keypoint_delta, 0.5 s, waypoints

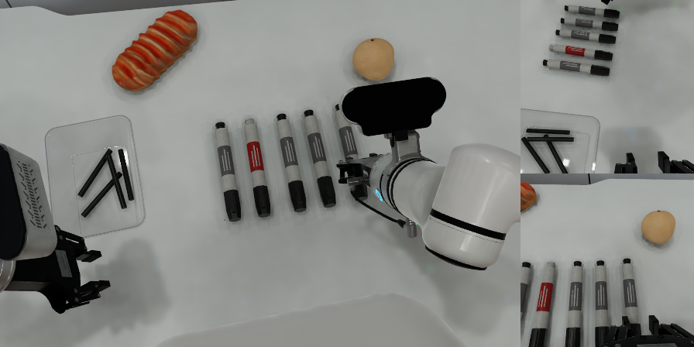R 133 709 295, -8 87 49, 99 0 16, 27. L -189 661 143, 39 91 15, 36 0 -93, 32. Camera 774, 0 93 37, 100 0 0

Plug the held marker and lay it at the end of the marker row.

R503480490499499500499500500 L499500500502500496499500505
